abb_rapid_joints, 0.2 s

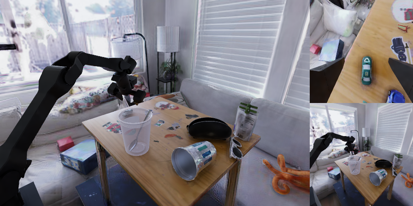R joints 21 139 123 -44 -8 3, 542 230 64, 41 30 -86, 37 -92 -14, 85. Camera 60 -449 402, 64 66 -39, 71 -70 -1
MoveAbsJ [20.7,138.6,122.5,-44.3,-7.7,2.9], vmax, fine, tool0;
g_MoveTo 85.4;

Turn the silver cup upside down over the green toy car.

MoveAbsJ [19.4,138.7,123.5,-46.0,-6.8,2.6], vmax, fine, tool0;
g_MoveTo 85.6;
